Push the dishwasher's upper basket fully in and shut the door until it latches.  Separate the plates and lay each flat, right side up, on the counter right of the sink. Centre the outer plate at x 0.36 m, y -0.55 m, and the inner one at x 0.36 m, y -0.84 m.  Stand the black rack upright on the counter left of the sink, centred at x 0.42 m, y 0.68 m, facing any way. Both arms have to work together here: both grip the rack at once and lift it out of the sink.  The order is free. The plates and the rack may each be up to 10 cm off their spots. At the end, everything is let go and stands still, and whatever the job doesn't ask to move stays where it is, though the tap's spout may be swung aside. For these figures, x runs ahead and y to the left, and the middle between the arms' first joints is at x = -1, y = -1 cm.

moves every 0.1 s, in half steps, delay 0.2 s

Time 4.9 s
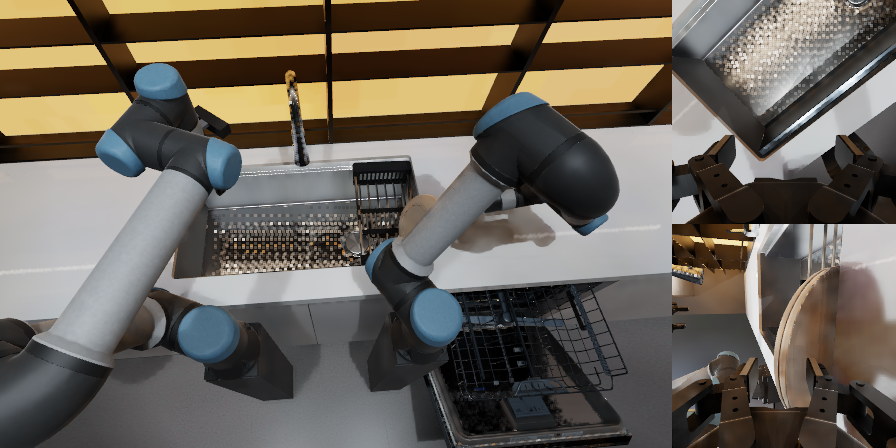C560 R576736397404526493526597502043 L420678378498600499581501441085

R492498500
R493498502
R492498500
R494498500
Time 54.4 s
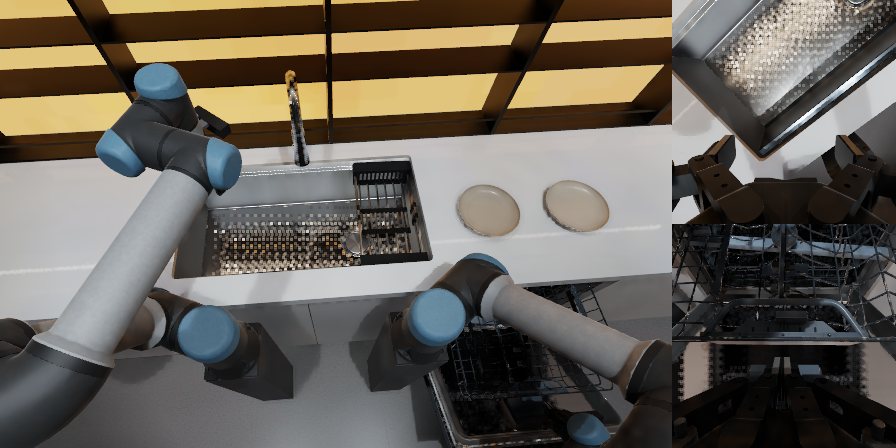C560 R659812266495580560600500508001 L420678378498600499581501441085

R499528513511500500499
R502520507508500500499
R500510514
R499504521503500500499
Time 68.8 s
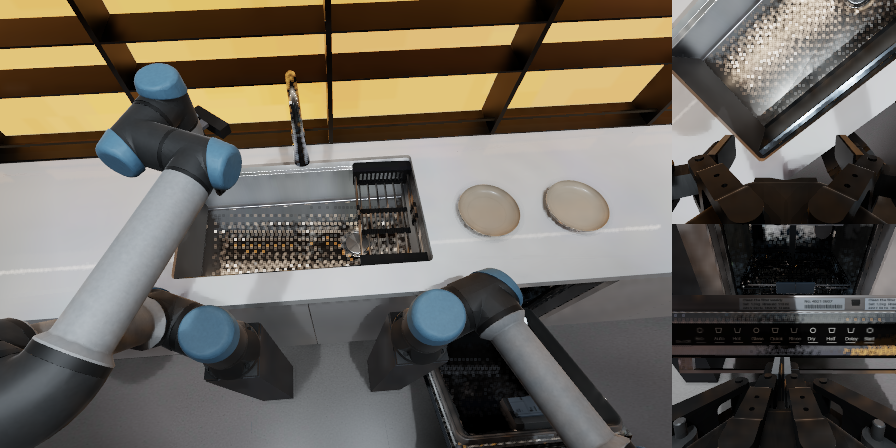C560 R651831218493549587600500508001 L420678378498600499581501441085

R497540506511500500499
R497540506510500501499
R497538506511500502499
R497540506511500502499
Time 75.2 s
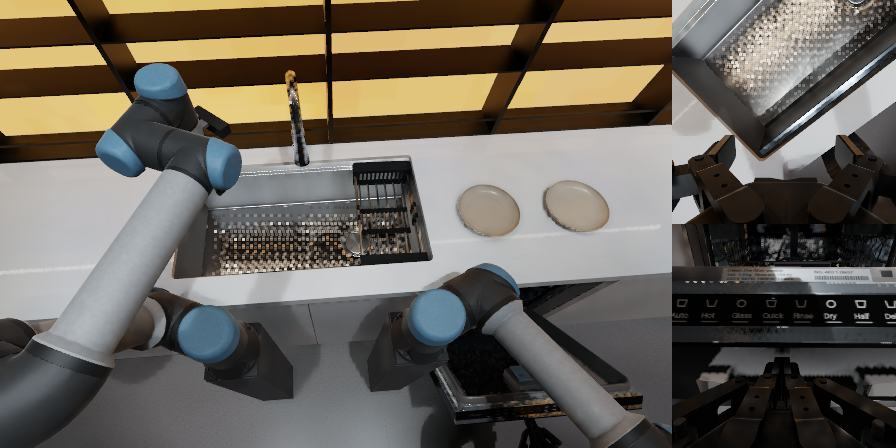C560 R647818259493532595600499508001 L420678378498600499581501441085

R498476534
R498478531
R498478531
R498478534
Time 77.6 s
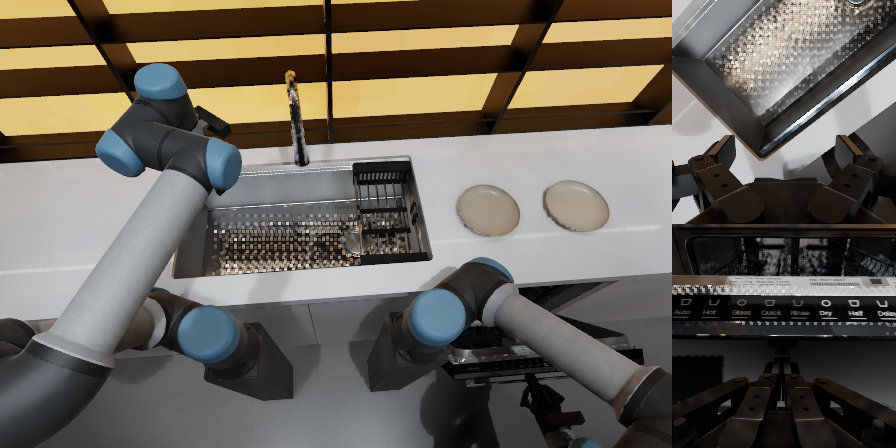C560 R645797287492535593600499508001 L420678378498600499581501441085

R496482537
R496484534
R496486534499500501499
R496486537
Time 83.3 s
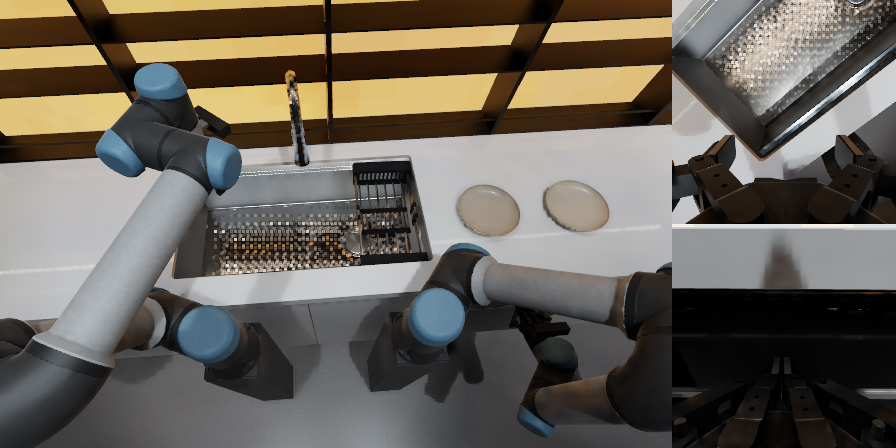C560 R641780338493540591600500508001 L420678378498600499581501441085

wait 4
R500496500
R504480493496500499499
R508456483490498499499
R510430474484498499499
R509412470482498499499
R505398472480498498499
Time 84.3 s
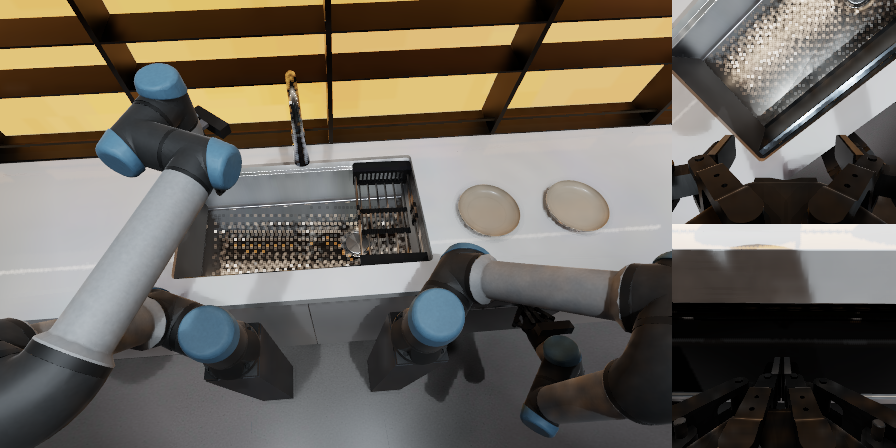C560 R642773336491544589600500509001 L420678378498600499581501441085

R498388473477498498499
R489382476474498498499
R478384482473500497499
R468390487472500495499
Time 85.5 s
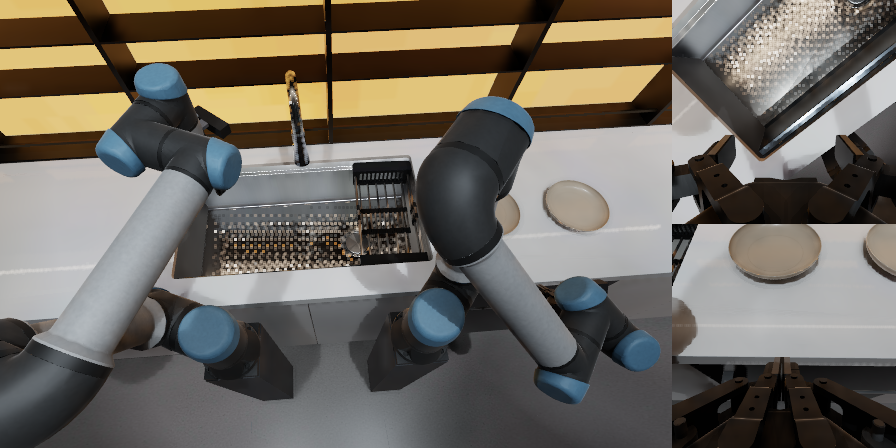C560 R629726331495576565600500508001 L420678378498600499581501441085

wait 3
L507504501
L526516505500498500500
L553534511500496500500
L580554511501494499500
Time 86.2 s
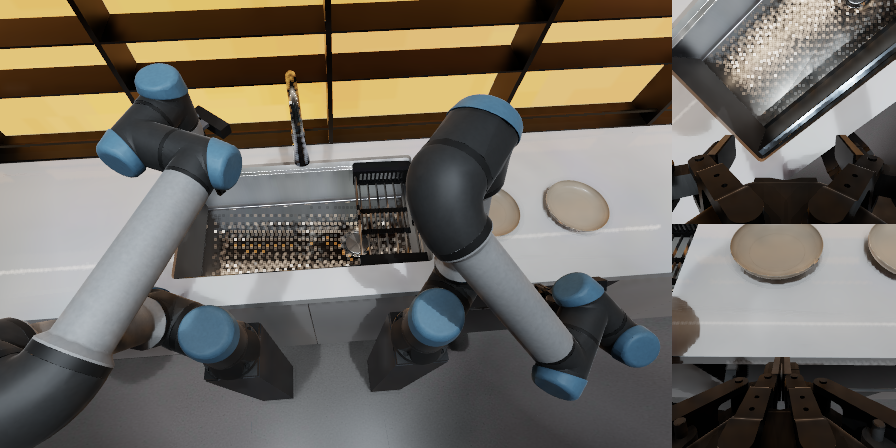C560 R629726331495577564600500508001 L422679378498600499581501442085

L602568508501492499500
L619578499501490499500
L631586488500488500500
L634590474501488499500
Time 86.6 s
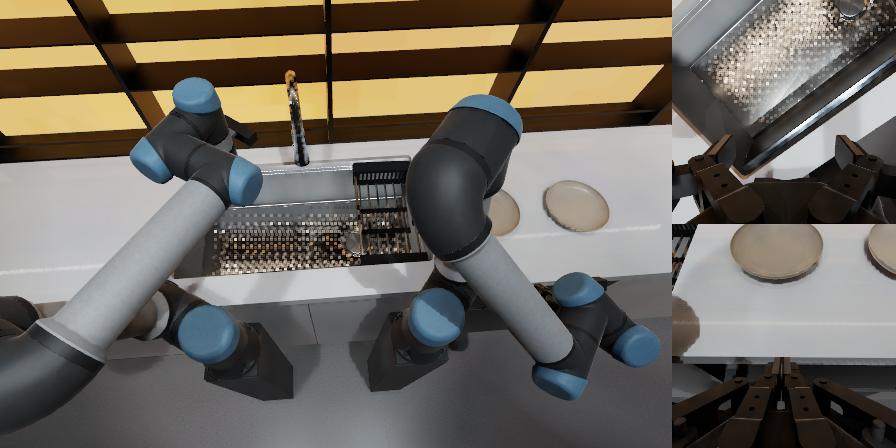C560 R629726331495577564600500508001 L439690380498600500584501446085

L629590462501490499500
L619586449500490497500
L606580443499490499500
L588572440499490499500
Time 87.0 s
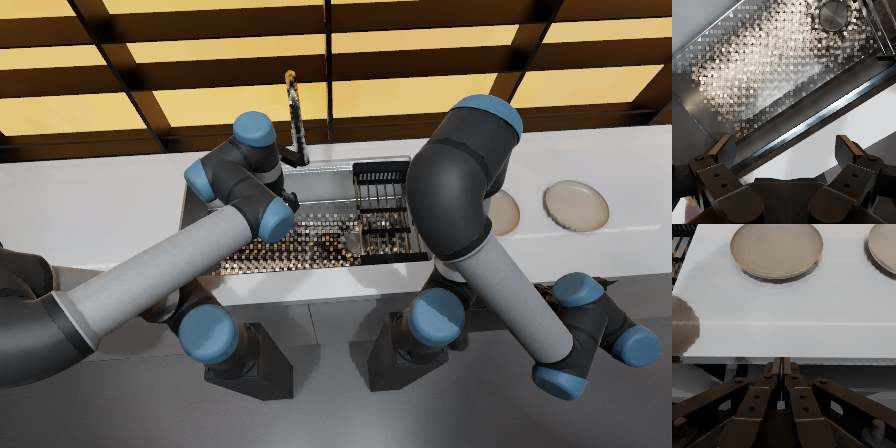C560 R629726331495577564600500508001 L463706374499600501587501452085

L570560445500492500500
L551546454
L530528471
L512512487
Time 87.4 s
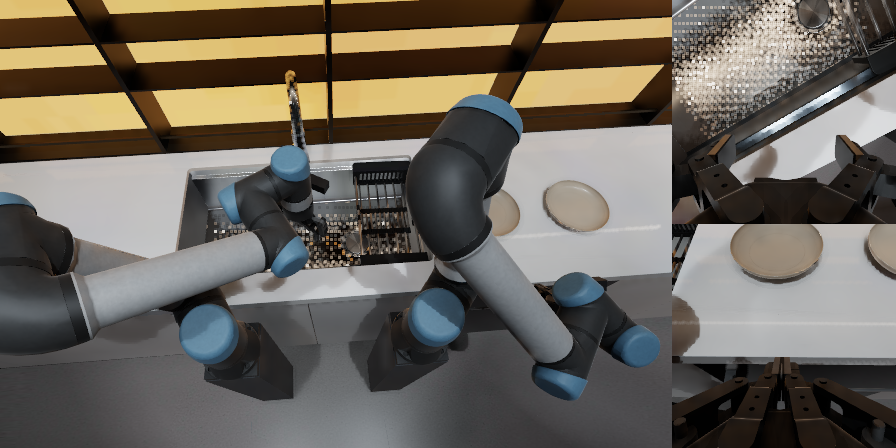C560 R629726331495577564600500508001 L477718363500600500590500456085

L503504497
hold
hold
hold
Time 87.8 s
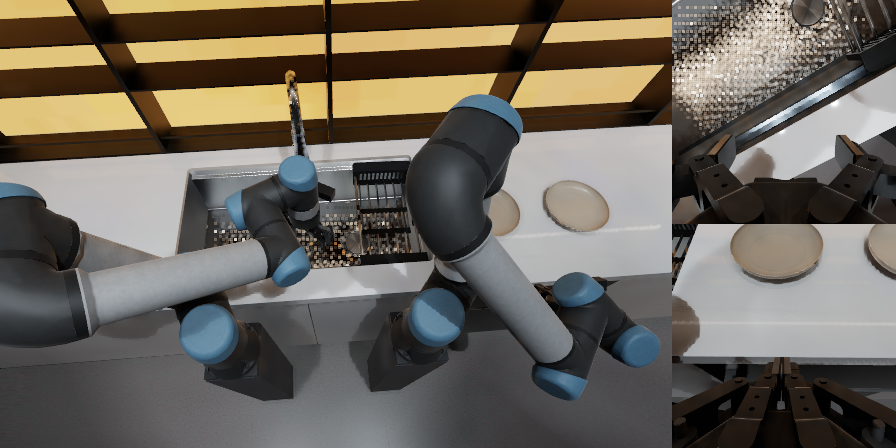C560 R629726331495577564600500508001 L478719362500600500590500456085

L507502504500496500500
L528508520500490500500
L554516542500482500500
L579530565500474500500
L596548582500468500500
L605568593500464500500
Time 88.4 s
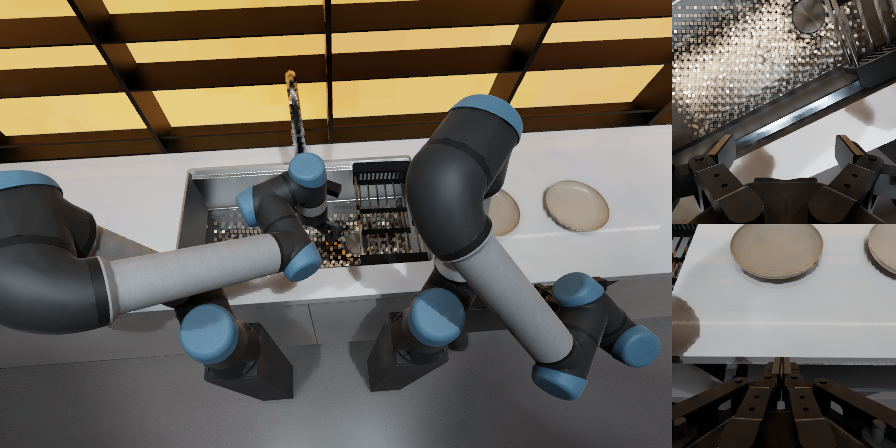C560 R629726331495577564600500508001 L486722368499600500594501465085

L605588598501462499500
L597602599501462499500
L584612592500464500500
L566608578500470500500
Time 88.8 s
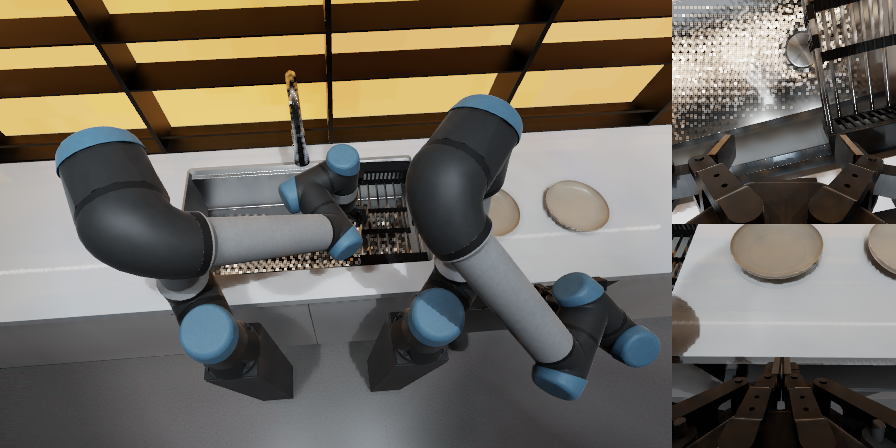C560 R629726331495577564600500508001 L503735383500600500599500485085

L549590559500476500500
L528558537500486500500
L512526519500492500500
L502506507
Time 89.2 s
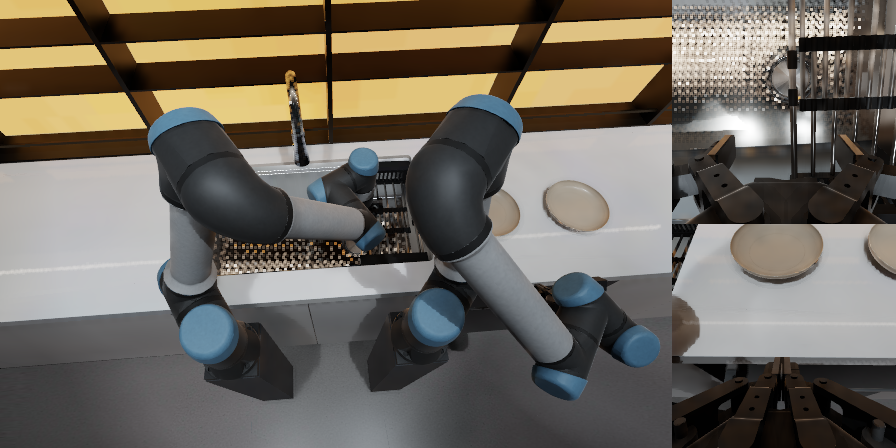C560 R629726331495577564600500508001 L515754397499600500600501504085

hold
hold
hold
L501508501500500500460
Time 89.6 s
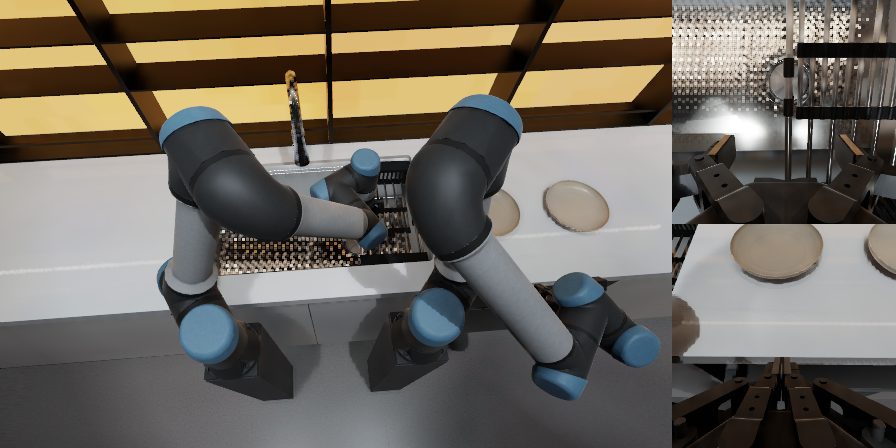C560 R629726331495577564600500508001 L516755398499600500600500505085

L501516501500500500460
L501522499500500500460
L501520499500500500475
L501520499500500500491
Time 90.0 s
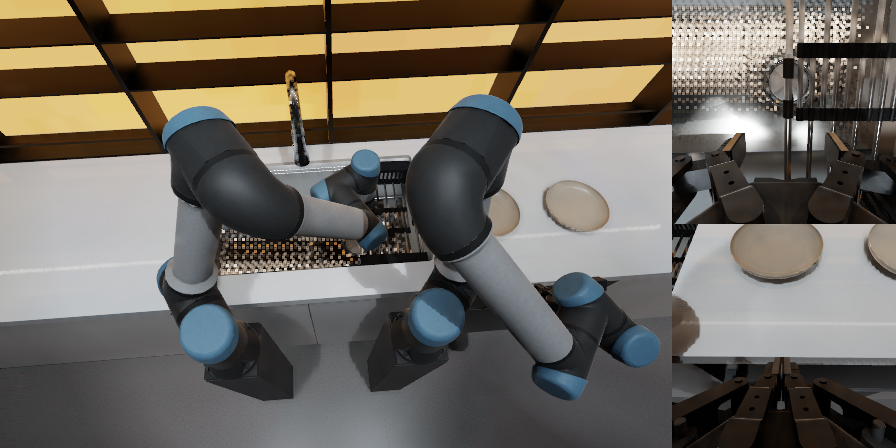C560 R629726331495577564600500508001 L516757398500600500600500505060

L501518499
L500516497
L500514497
L500514497
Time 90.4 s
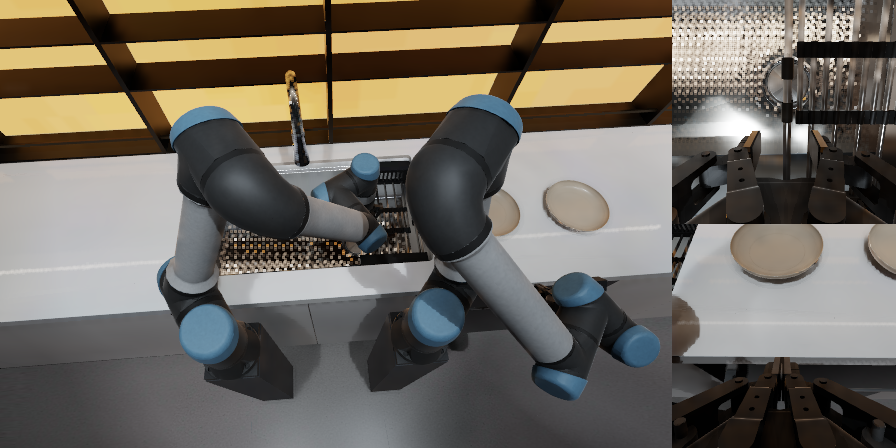C560 R629726331495577564600500508001 L516760398500600500600500505043

L500514497
L500512497
L500510497
L501510496
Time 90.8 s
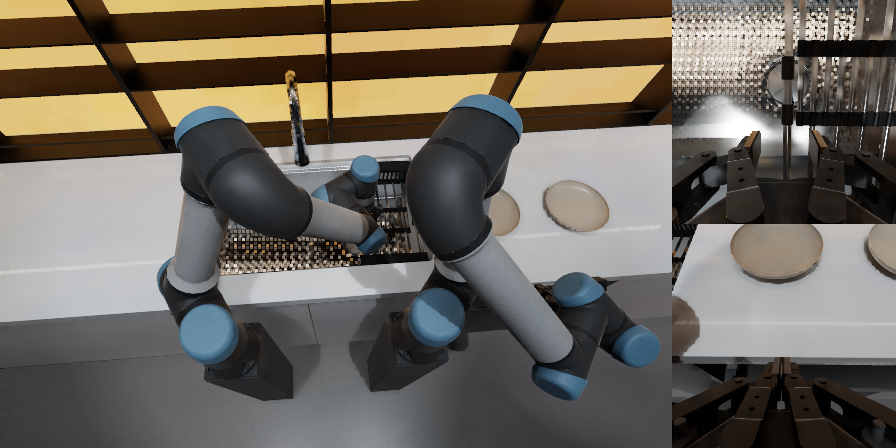C560 R629726331495577564600500508001 L516762398500600500600500506043

L501510496
L500510497
L500508497
L500508497
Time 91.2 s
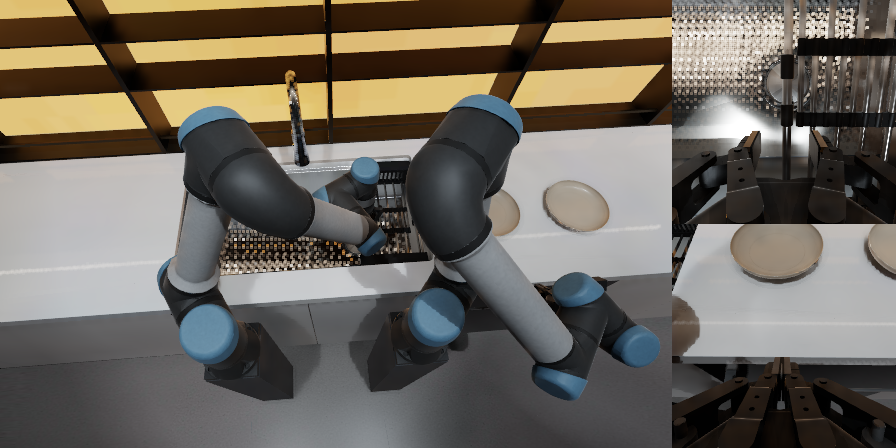C560 R629726331495577564600500508001 L516763397500600500600500506043

L500508497
L500508497
L500508497
L500508497
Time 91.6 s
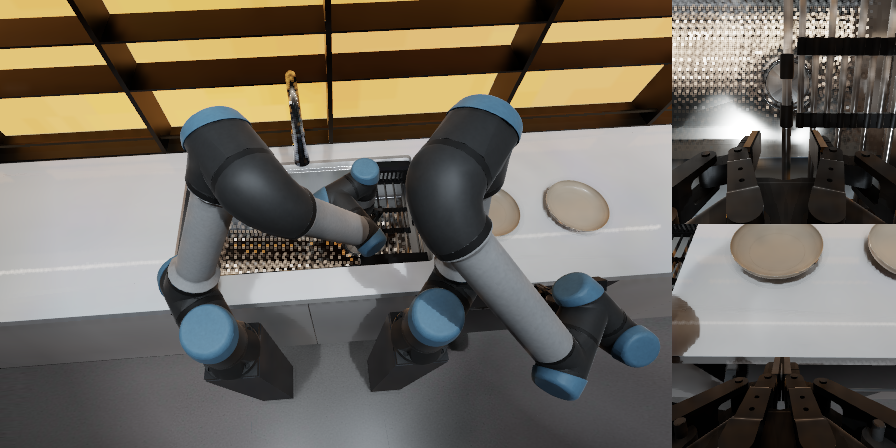C560 R629726331495577564600500508001 L516764397500600500600500506043

L500508497
L500508497
L500508497
L500506497
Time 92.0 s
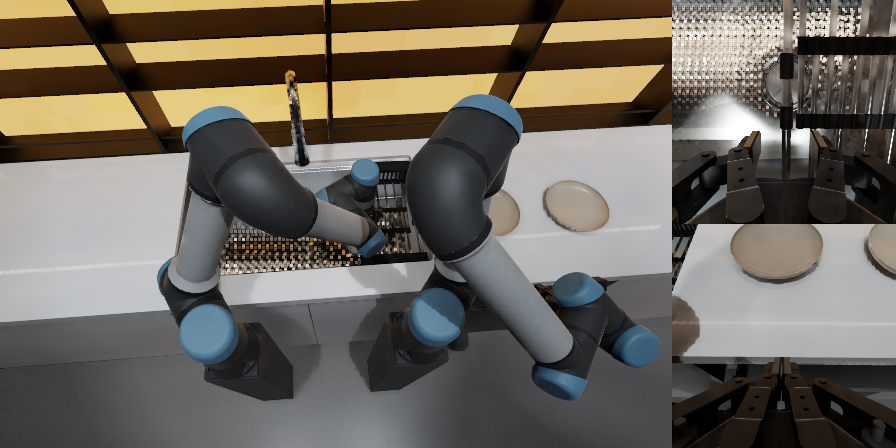C560 R629726331495577564600500508001 L516765397500600500600500506043

L500504497
L500504497
L500504497
hold
hold
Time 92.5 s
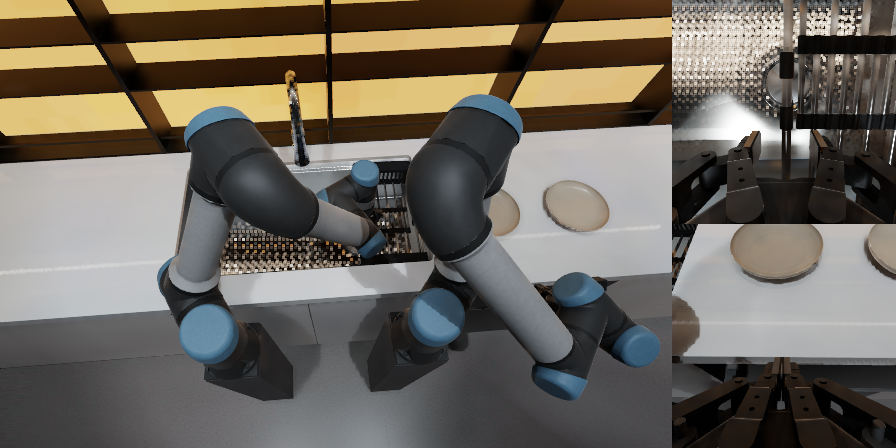C560 R629726331495577564600500508001 L516766397500600500600500505043

hold
L500500500500498500460
L500500500500498500460
L500500500500500500460
L500500500500500500474
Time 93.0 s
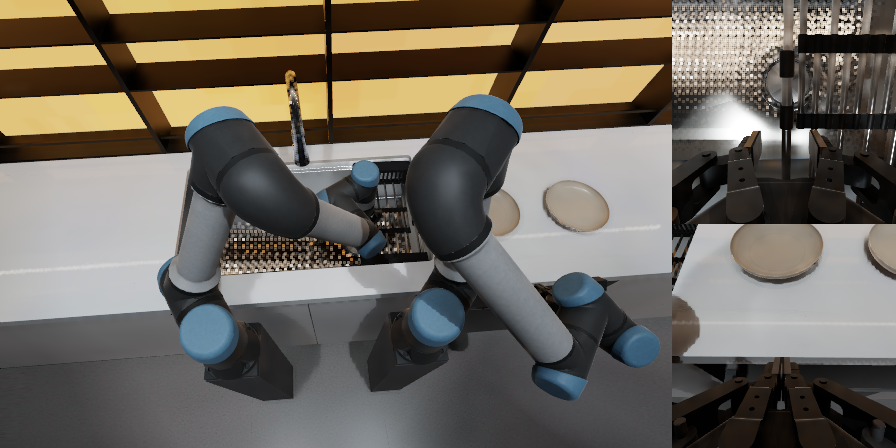C560 R629726331495577564600500508001 L516766397500600500600500506026

L500500500500500500490
L500500500500500500492
L500500500500500500492
L500500500500500500492
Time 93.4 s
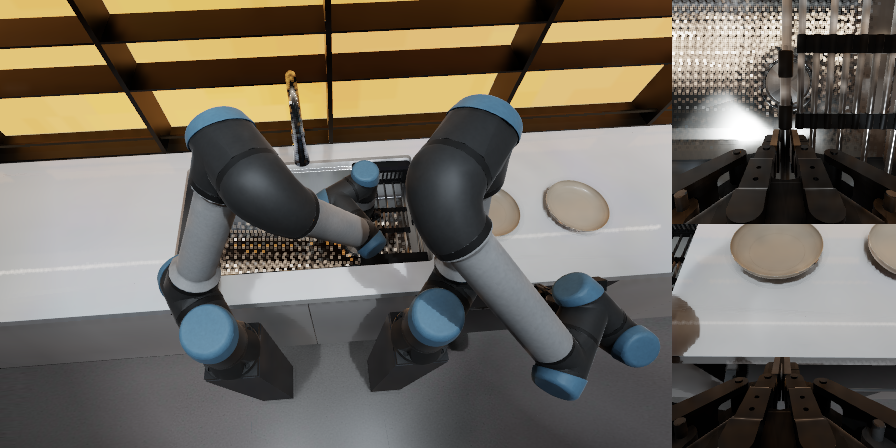C560 R629726331495577564600500508001 L516766397500600500600500506008

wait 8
L487500499
L474498498
L466498498
L466498498
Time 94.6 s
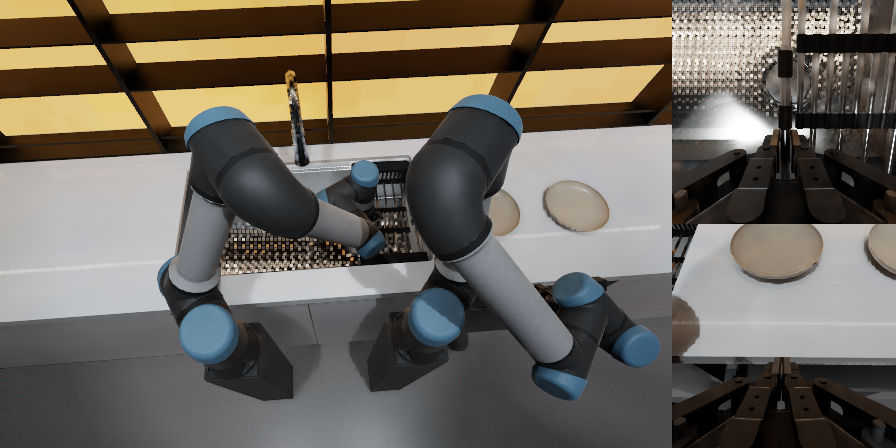C560 R629726331495577564600500508001 L515766397500600500600500506008

L467498500
L466496498
L465496500
L466496498
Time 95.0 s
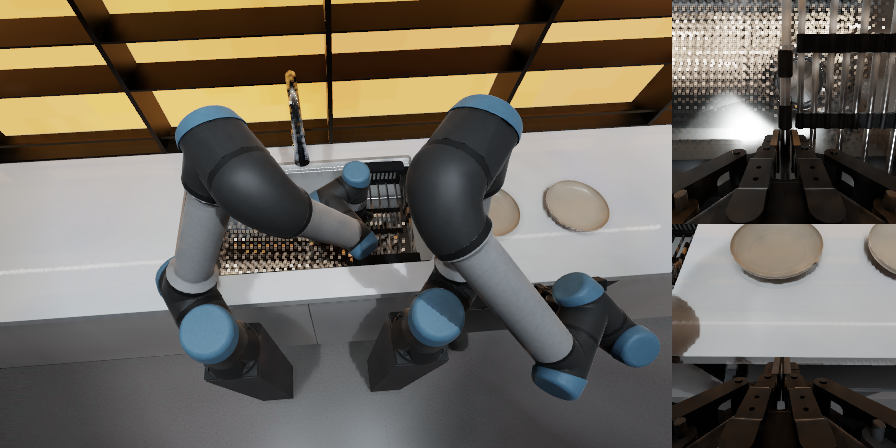C560 R629726331495577564600500508001 L509766396500600500600500506008

L470496500
L473496500500498500492
L475496501
L480496501
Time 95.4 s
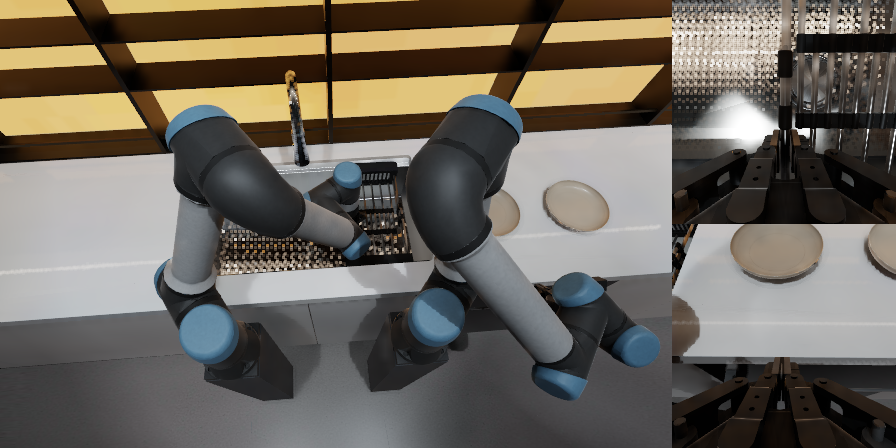C560 R629726331495577564600500508001 L504766396500600500600500506008

L483496501
L483496501
L482496502501498499492
L485496502
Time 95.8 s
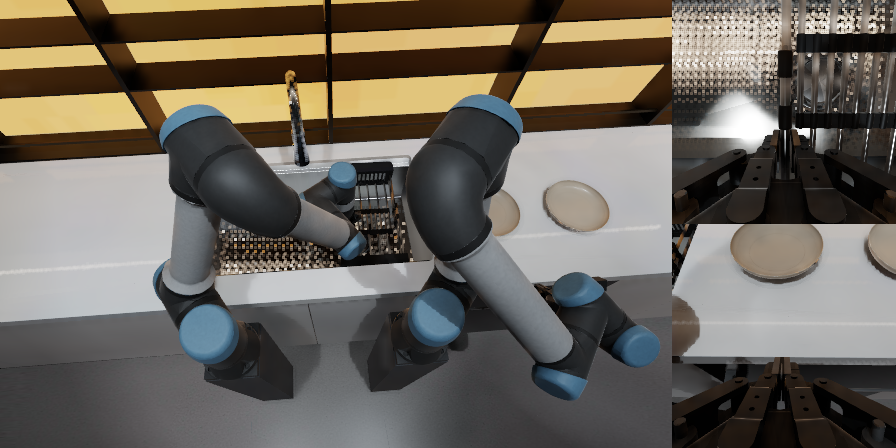C560 R629726331495577564600500508001 L500766395499600500600501506008

L485496502
L487496502
L487496502500498500492
L490496502
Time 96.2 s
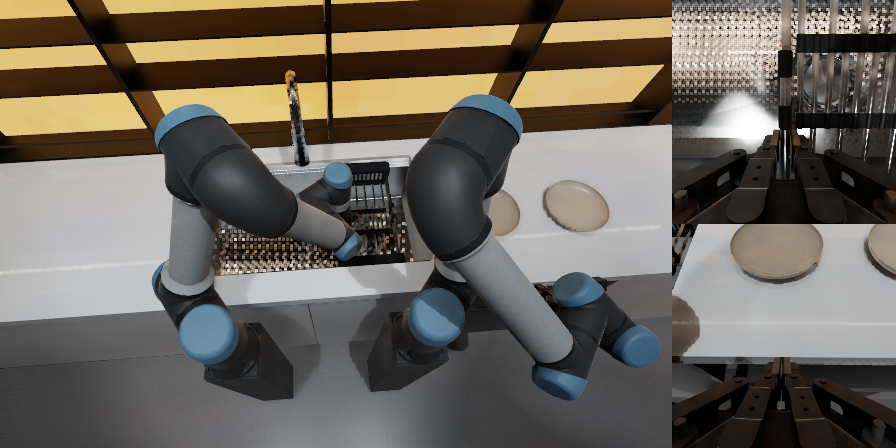C560 R629726331495577564600500508001 L498766395500600500600500507008

L490496502
L490498502
L490498502
L490496502
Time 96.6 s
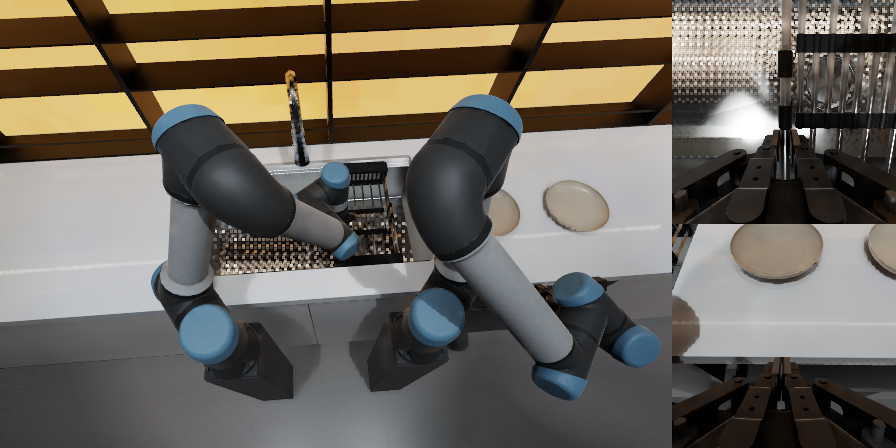C560 R629726331495577564600500508001 L496766395499600500600501507008

L493496502
L493496502
L493498502
L492498500
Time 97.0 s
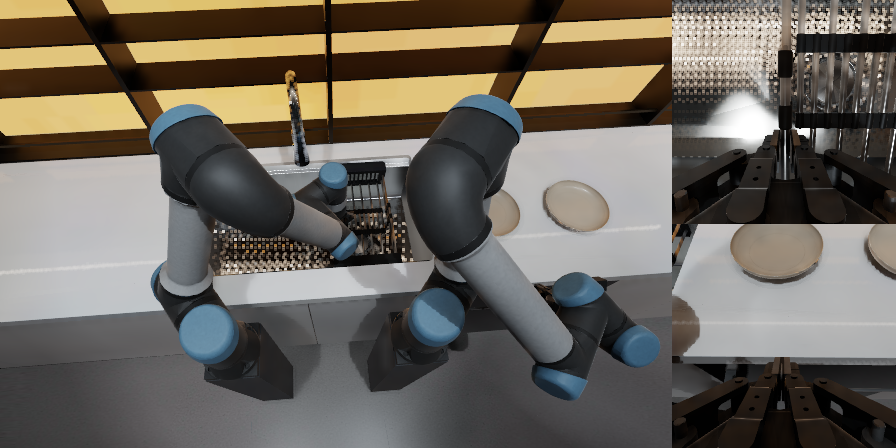C560 R629726331495577564600500508001 L495766395499600500600501508008

L493496502501498499492
L493496502
L493496502
L493496502
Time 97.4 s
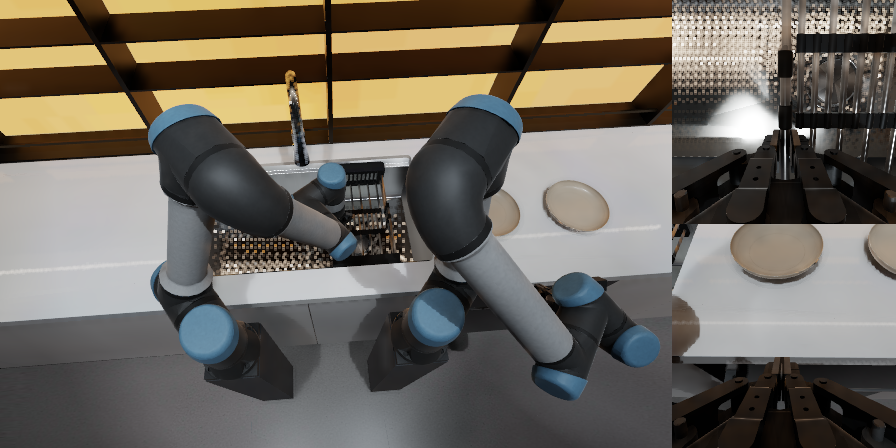C560 R629726331495577564600500508001 L494766395500600500600500508008

L493496502
L494496503
L496496502
L497496503
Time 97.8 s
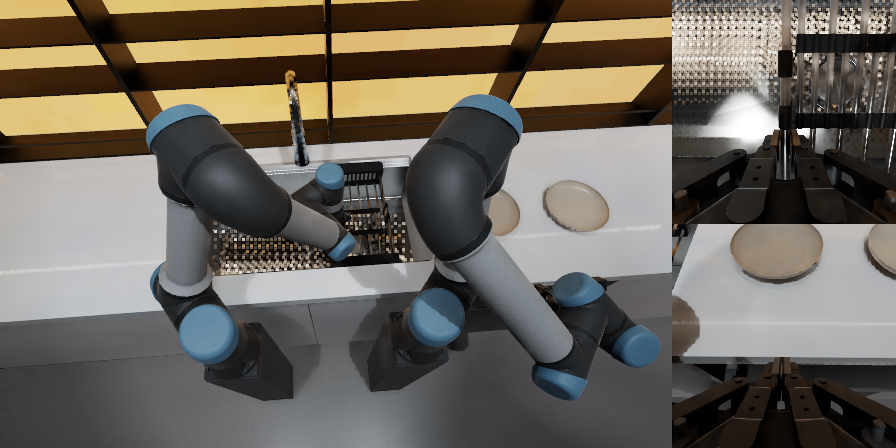C560 R629726331495577564600500508001 L493766395500600500600500508008

L497496503
L500496503
L500498503
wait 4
R499500501
R496502513500500503499
R491506530497498509499
R488512549496496513499
R481516564493494516499
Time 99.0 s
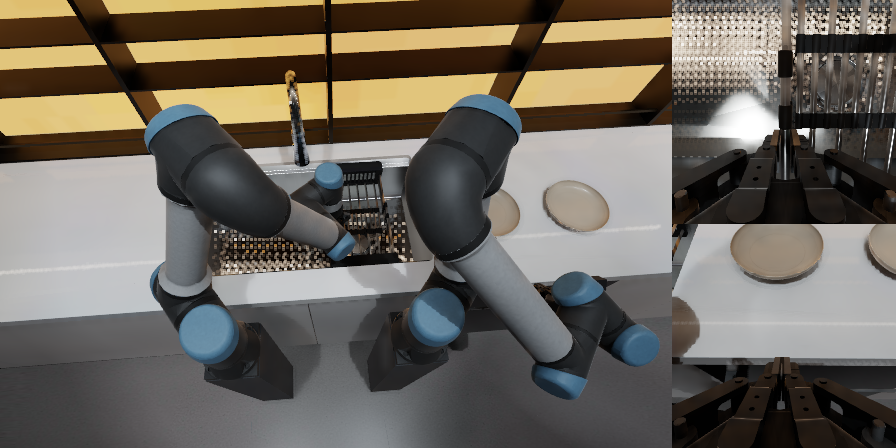C560 R629726332494577564600501508001 L492766395500600500600500508008

R476520576489494517499
R465522588487492520499
R454524596485492522499
R441526604484492520499
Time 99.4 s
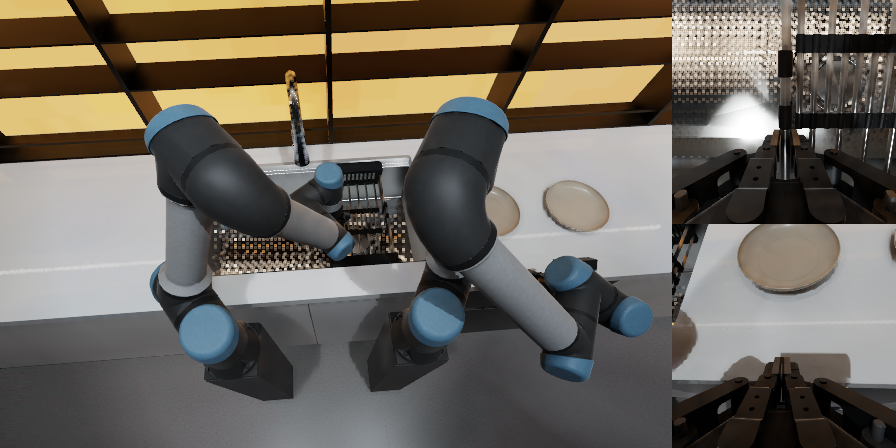C560 R625729344484579559599511511001 L492766395500600500600500508008

R430528607481492520499
R419530608479492519499
R409530606478492518499
R397530604477492516499
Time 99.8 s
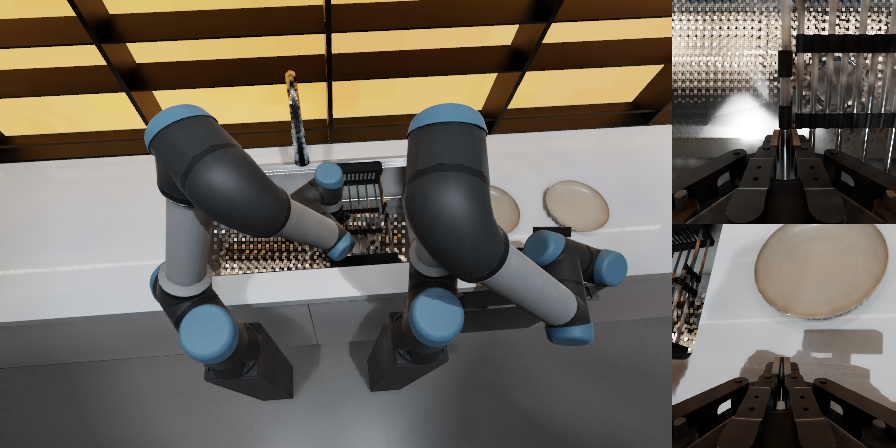C560 R613734365469582548595527514001 L492766395500600500600500508008

R386530596475492515499
R378530586475494512499
R374528577476494508499
R369528567478496506499
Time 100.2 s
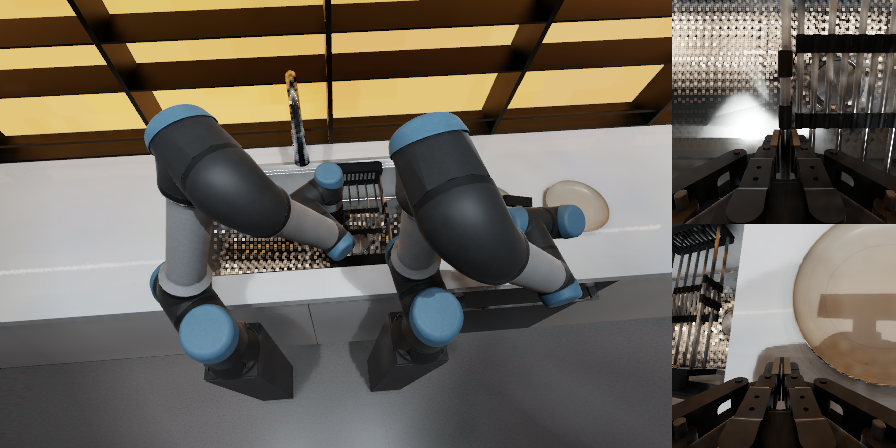C560 R593739383460586533592537514001 L492766395500600500600500508008

R370526554479496505499
R376524543480496504499
R382522532482496502499
R390520524483498501499
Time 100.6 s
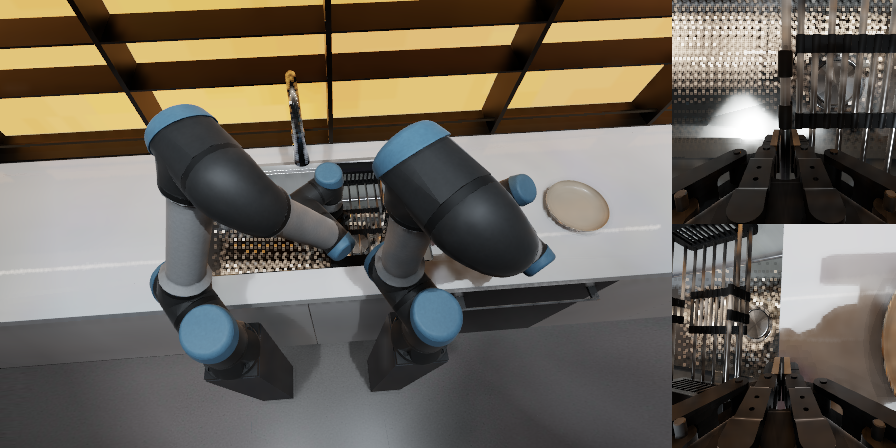C560 R573743393457588522590541511001 L492766395500600500600500508008

R406518513487498499499
R422514507490498499499
R441512502493498499499
R463508501
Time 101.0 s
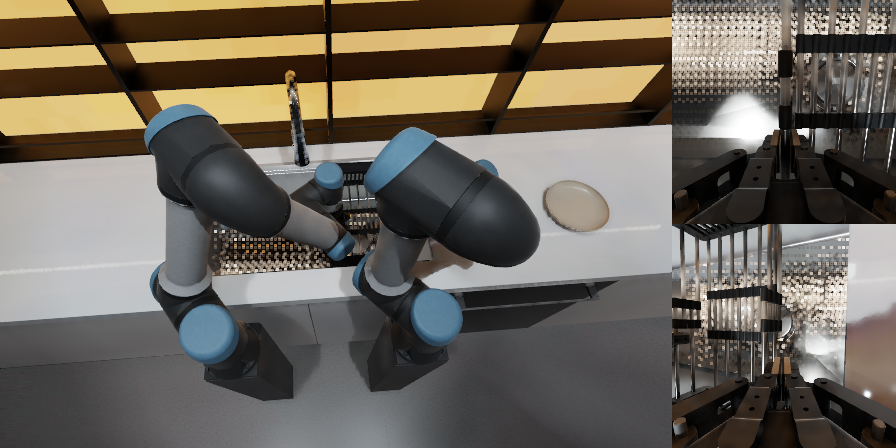C560 R553746398457589513590542508001 L492766395500600500600500508008

R483506498
R494504497
R497504497
hold
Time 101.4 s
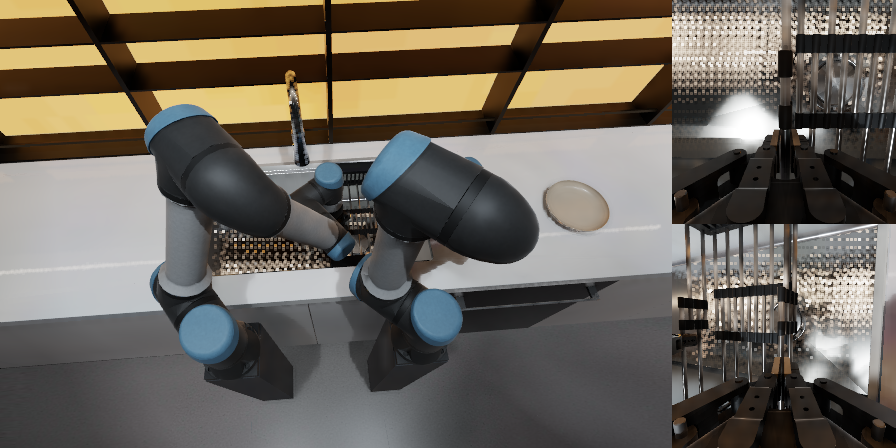C560 R548747398458590511591542508001 L492766395500600500600500508008

hold
R493512502499500501533
R487522502499500501533
R485530502499500501531
R486528500500500500520
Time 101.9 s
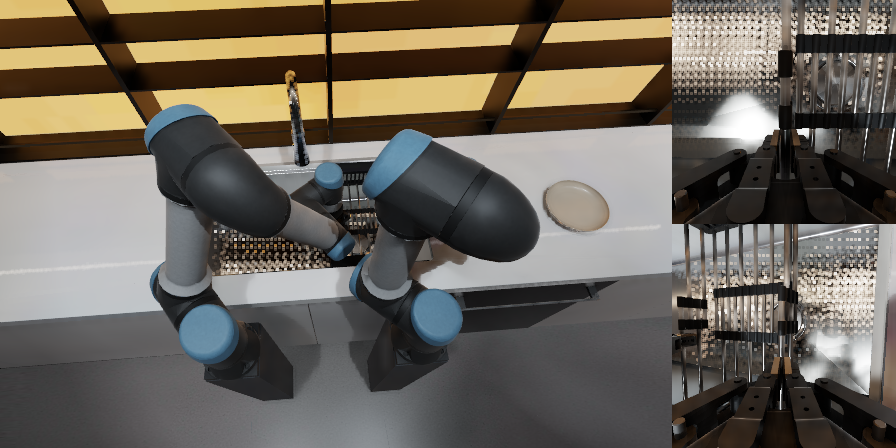C560 R548748398457590511590542508008 L492766395500600500600500508008

R487526502500500500509
R487524502
R489520503
R490518502
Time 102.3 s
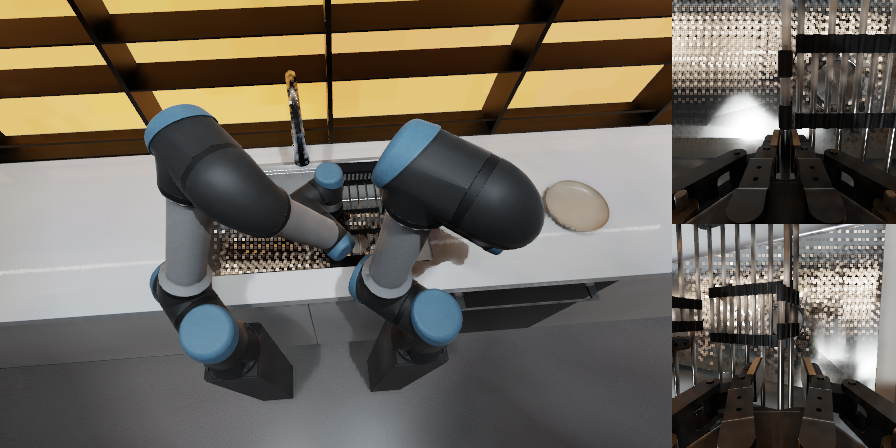C560 R545753399457590511590542508034 L492766395500600500600500508008

R490516502
R490516499
R492514500
R492512500
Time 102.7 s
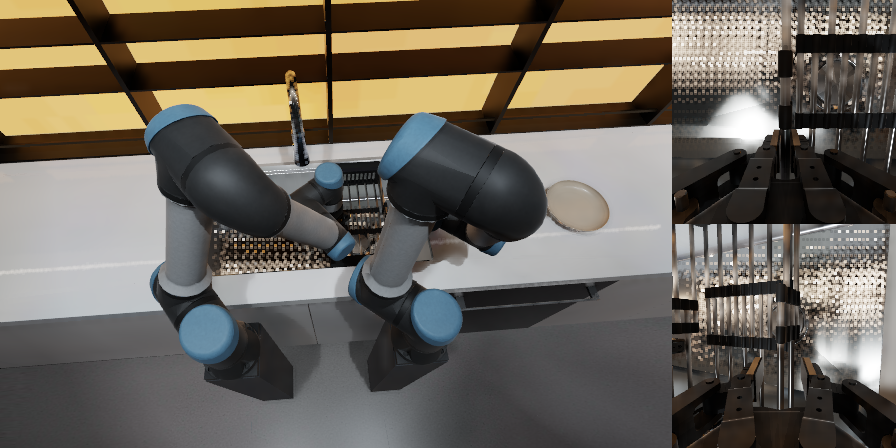C560 R544756399457590511590542508034 L492766395500600500600500508008

R493512502
R494512500
R494510500
R493508499
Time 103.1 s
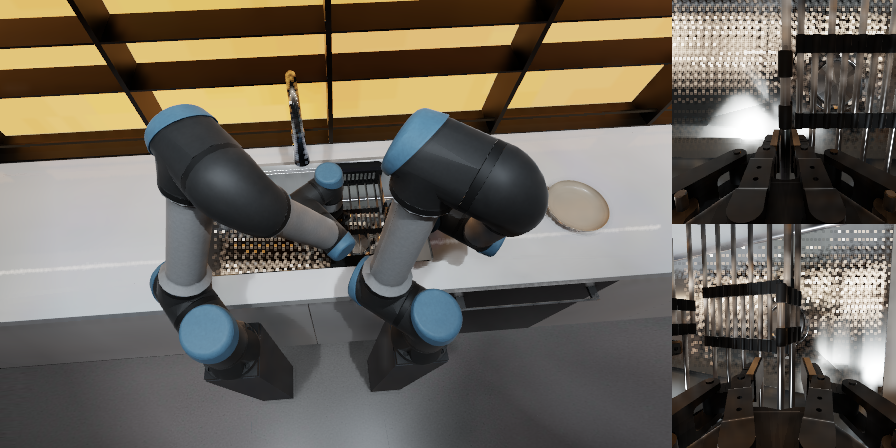C560 R543758399457590511590542508034 L492766395500600500600500508008

R494508500
R494508500
R494508500
R494506500
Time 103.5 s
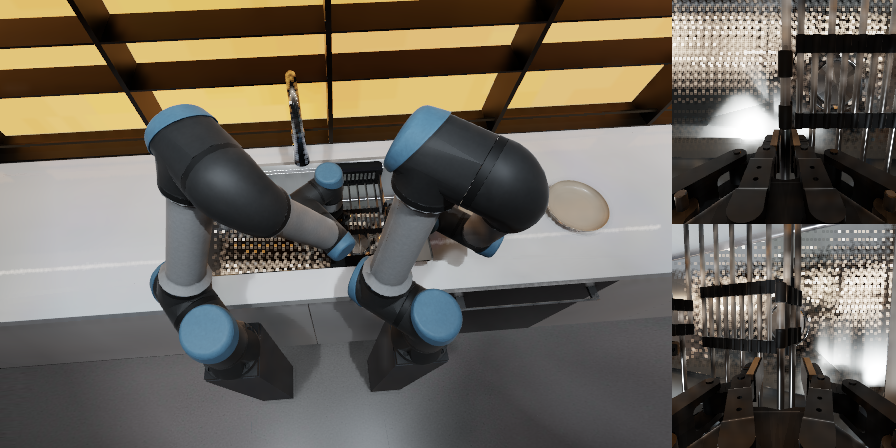C560 R542760400457590510590542508034 L492766395500600500600500508008

R497506500
R497504500
R496506499
R494506500
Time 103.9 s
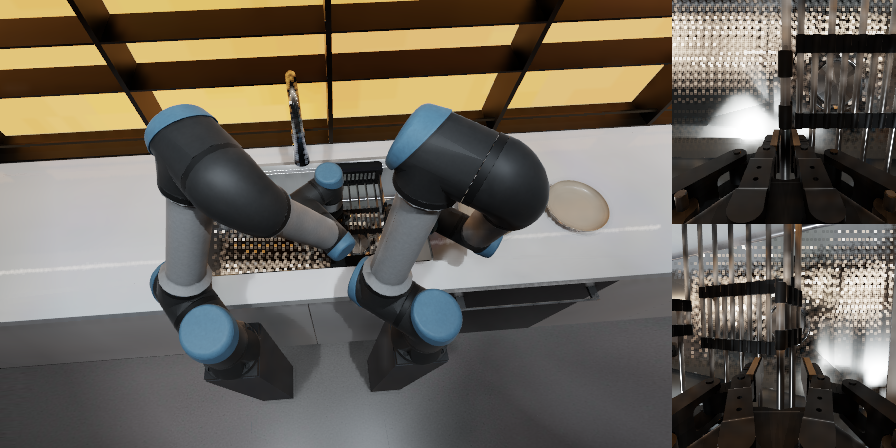C560 R542761400457590510590542508034 L492766395500600500600500508008

R494506500
R497504500
R497504500
R497506500
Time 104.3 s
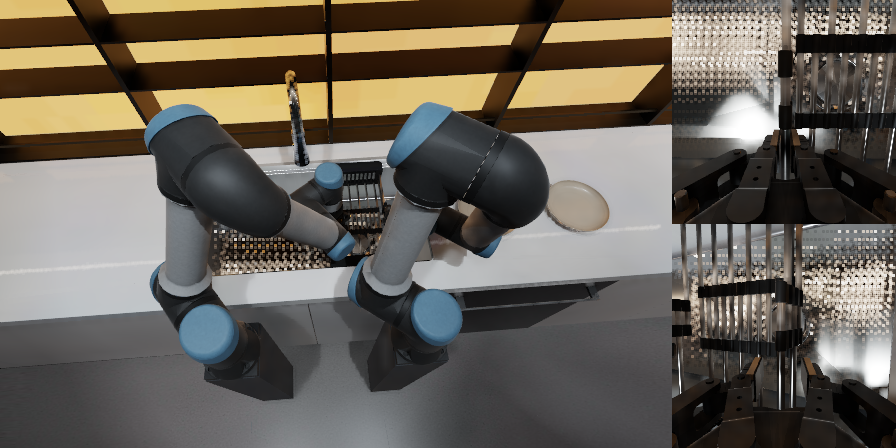C560 R541762400457590510590542508034 L492766395500600500600500508008

R497506500
R497504500
hold
hold
